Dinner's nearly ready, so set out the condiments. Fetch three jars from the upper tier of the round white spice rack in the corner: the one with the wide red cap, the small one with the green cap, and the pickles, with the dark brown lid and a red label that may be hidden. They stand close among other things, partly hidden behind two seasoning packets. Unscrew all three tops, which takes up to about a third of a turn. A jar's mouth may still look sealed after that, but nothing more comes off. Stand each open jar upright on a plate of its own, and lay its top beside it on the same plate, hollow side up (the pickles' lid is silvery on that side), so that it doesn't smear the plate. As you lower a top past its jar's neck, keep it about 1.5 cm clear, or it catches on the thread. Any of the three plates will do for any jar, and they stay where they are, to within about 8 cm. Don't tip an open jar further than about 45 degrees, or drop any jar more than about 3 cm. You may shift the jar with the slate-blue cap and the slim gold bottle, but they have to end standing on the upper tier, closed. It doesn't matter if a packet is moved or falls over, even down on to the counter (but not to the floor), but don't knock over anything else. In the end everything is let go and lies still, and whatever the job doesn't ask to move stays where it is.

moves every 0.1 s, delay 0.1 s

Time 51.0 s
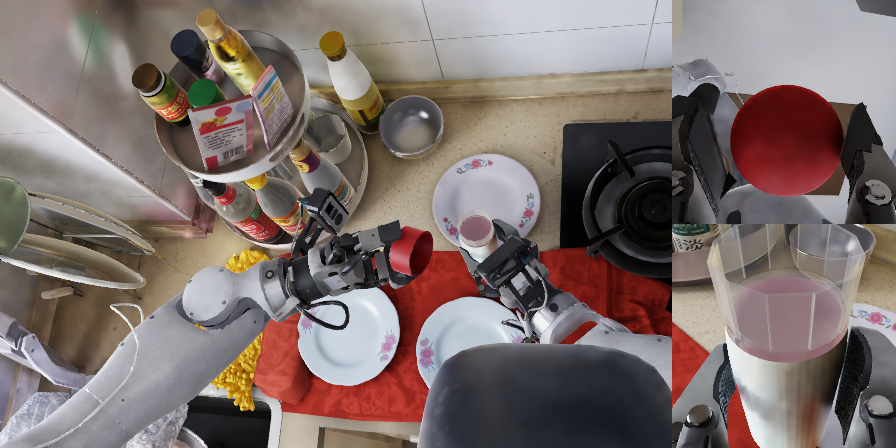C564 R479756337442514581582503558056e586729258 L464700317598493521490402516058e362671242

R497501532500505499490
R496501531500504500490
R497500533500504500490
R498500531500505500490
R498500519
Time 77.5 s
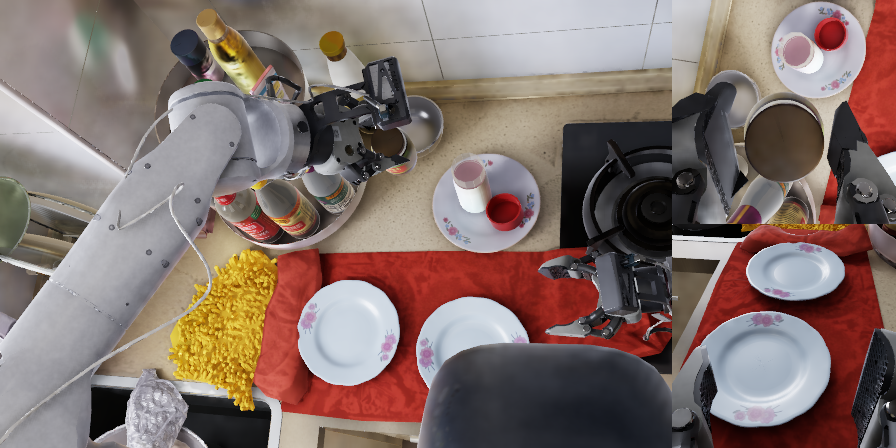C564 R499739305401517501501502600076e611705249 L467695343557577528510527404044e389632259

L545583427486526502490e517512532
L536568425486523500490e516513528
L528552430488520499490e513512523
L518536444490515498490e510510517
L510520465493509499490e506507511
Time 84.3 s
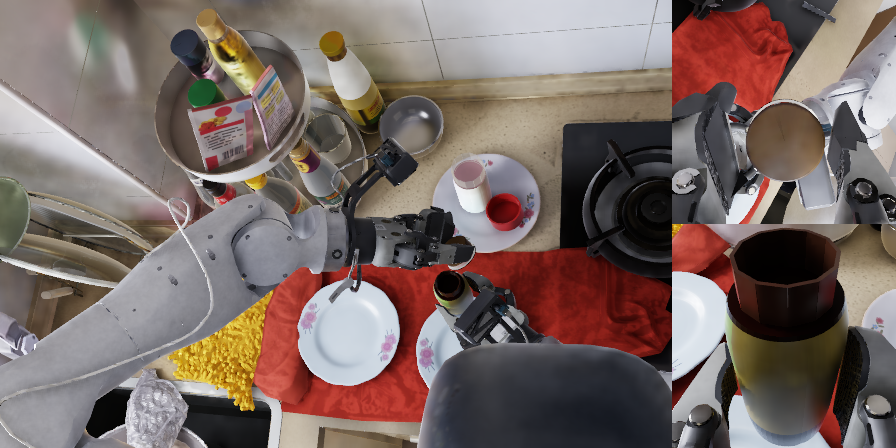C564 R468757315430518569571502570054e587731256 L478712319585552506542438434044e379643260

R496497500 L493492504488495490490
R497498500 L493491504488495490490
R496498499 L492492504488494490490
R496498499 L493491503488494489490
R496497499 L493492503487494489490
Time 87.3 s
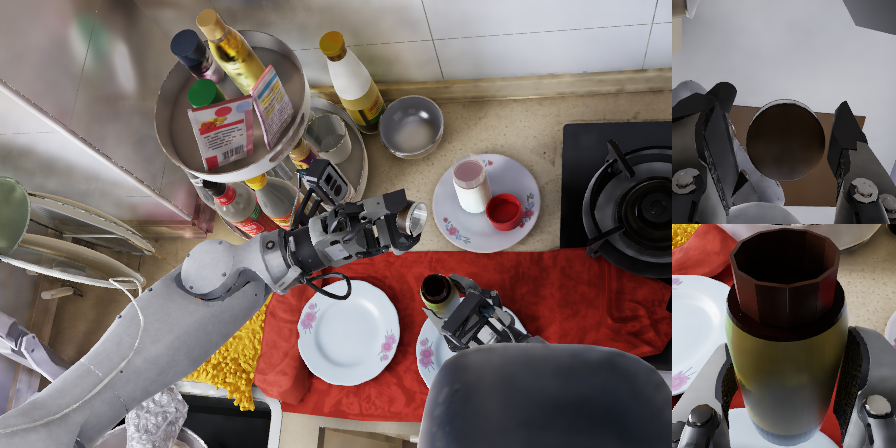C564 R463757315428517567569503573054e583732257 L466694326597494524490402516044e365664249

hold
hold
hold
R488501499500498499490
R476502498500496499490
R466501495500494500490
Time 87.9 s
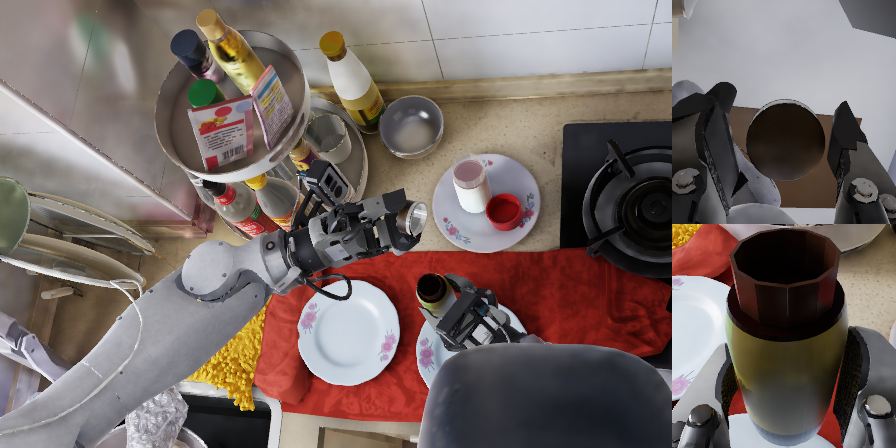C564 R460758315427518566568502574054e581732258 L466694326597494524489402517044e365664248

R463502494500493501490
R463502494500493501490
R463502495500494500490
R462501495500494500490
R461501494500494500490
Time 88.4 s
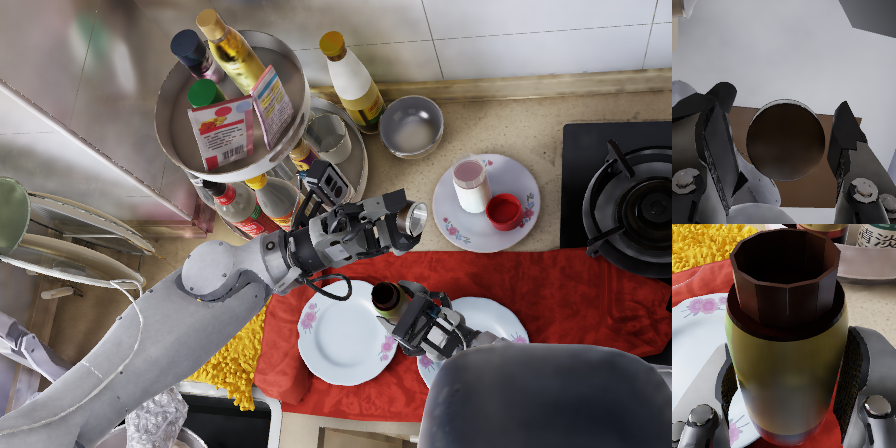C564 R442759313420517558559502581054e568734263 L466694326597494524489402517044e365664248

R476501496501496500490
R476501496500496500490
R469502496500495500490
R464501494500494500490
R476500496500496500490
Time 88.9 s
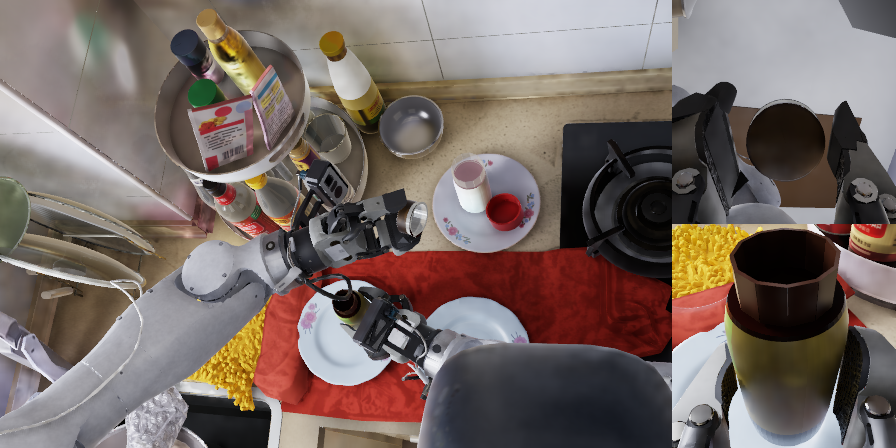C564 R427760312416518551552502586054e556734265 L466694326597494524489402517043e365664248

R481504497500497500490
R482508497500497500490
R482508496500497500490
R486506496
R493508498
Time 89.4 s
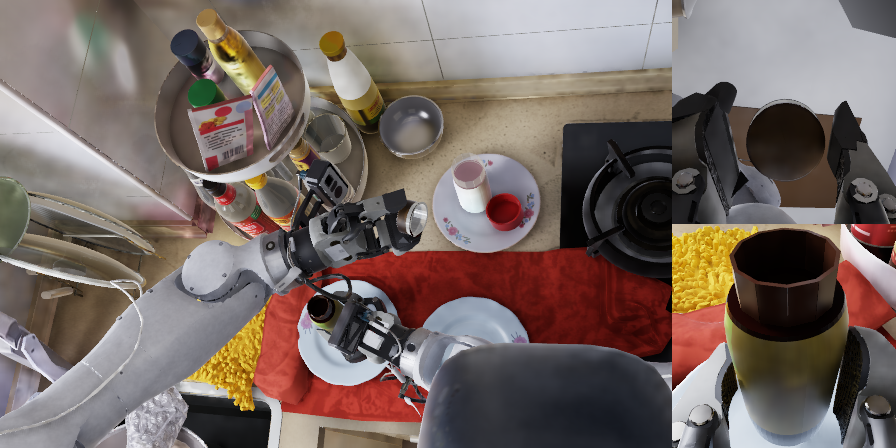C564 R417762311413517546547502588054e547734266 L466694326597494524489402517043e365664248

R497510497
R500511498
R499509497
R499506498
R499506497
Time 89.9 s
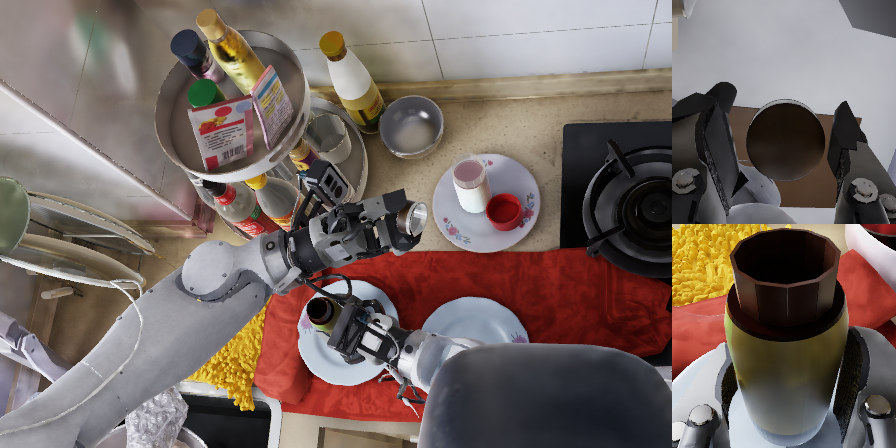C564 R416766311413517546547502588054e544735264 L466694326597494524489402517043e365664248

R499507498
R499507497
R499504498500499500516
R499501497500499500516
R500501498500500500514
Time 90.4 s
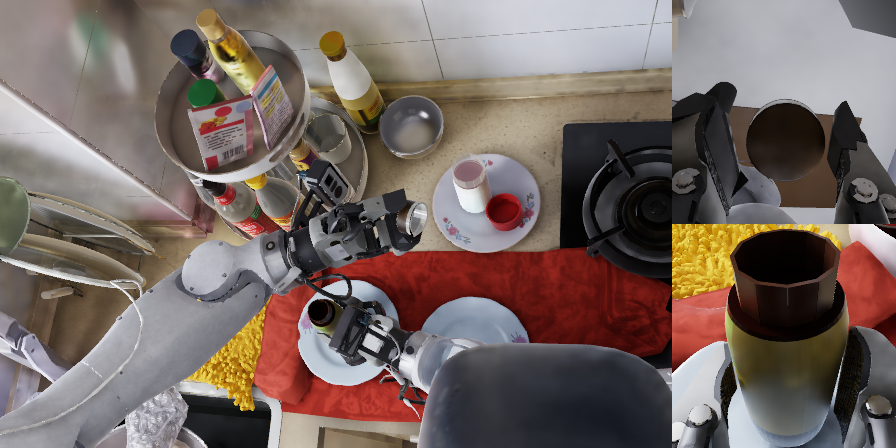C564 R416768311413517545546502589061e544735264 L466694326597494524489402517043e365664248

R500502499
R500503499
R500503499
R500502499
hold
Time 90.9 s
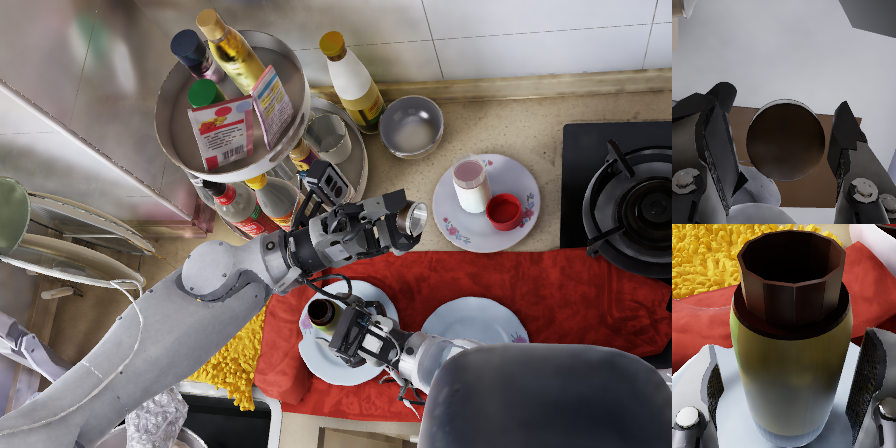C564 R416768311413517546547502589069e544735264 L466694326597494524489402517043e365664248

hold
R512498494
R523494489
R531490489500500501500
R533485492501500502500
R531485493501500502500
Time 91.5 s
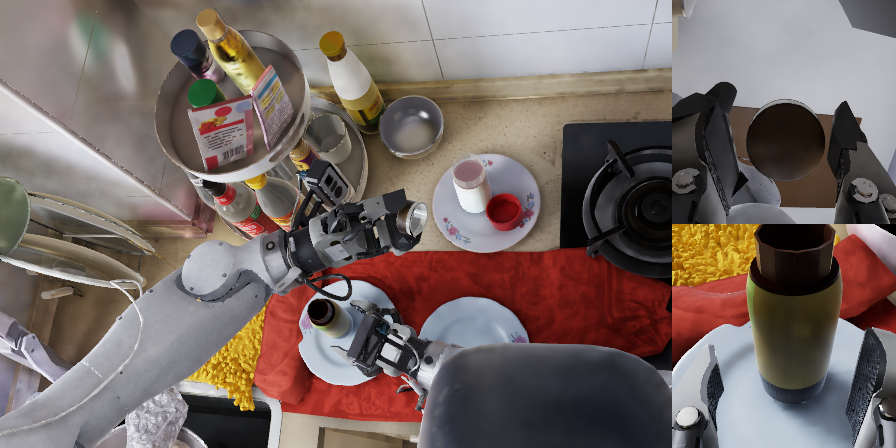C564 R424765306412516545546503589069e554736264 L466694326597494524489402517043e365664248

R532472500502500507500
R535459506503501511500
R538452512504502513500
R537451511504501513500
R537451511504501513500
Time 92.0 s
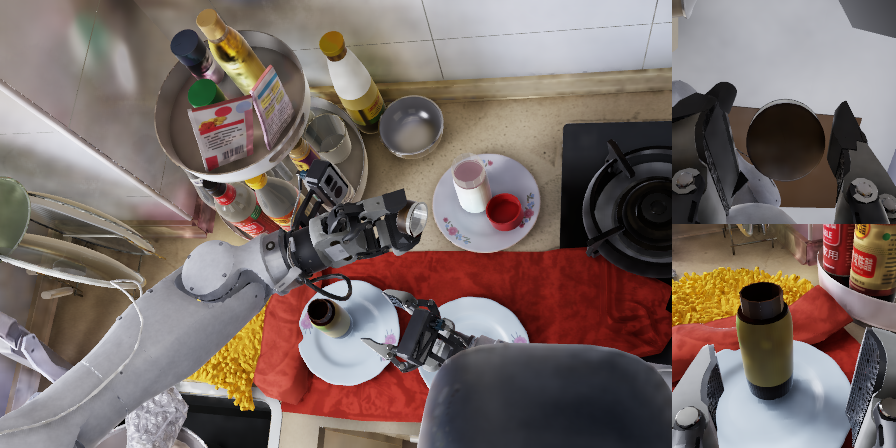C564 R441747307411499546546506589069e571734262 L466694326597494524489402517043e365664248

R537450511504501513500
R537451511504502513500
R537450512505502514500
R535450511505501515500
R535450512505501515500
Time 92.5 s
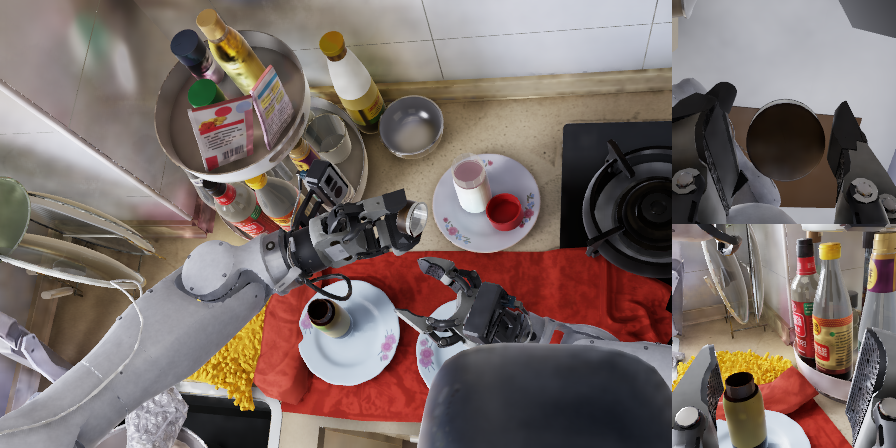C564 R458722311415473546545511589069e585730258 L466694326597494524489402517043e365664248

R533449511505502515494
R532449512505502515494
R525458509504501512495
R520467507503501509500
R511482503502500505500
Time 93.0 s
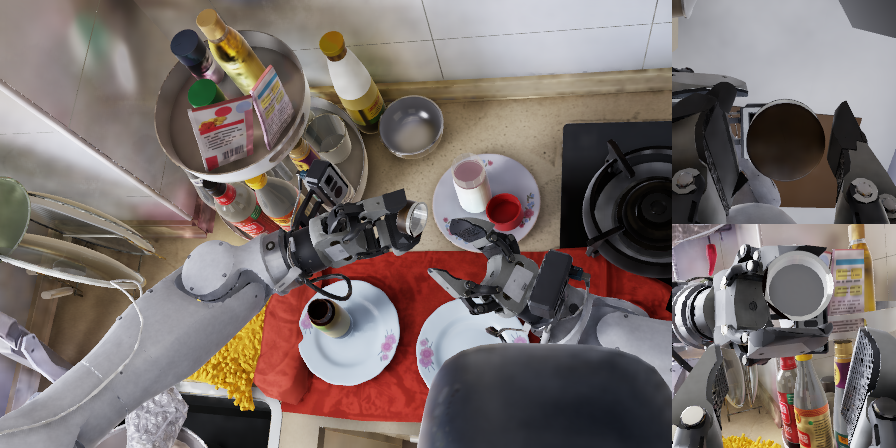C564 R473700316426450545544515589063e590728256 L466694326597494524489402517043e365664248

R504493501
R501498501
R501498501
R501498501
R501498501
R501499501
hold
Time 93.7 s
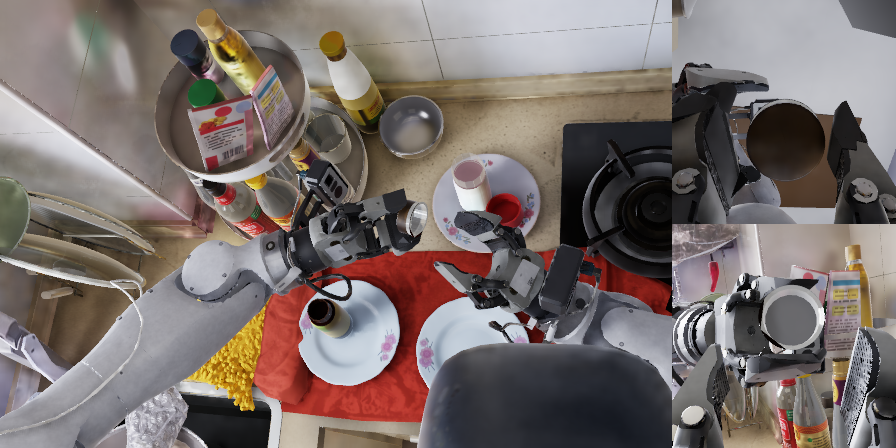C564 R475697316427447544543515589063e590727257 L466694326597494524489402517043e365664248

hold
R495495504
R490491507
R484486508
R481485509
R483486509
R485488508
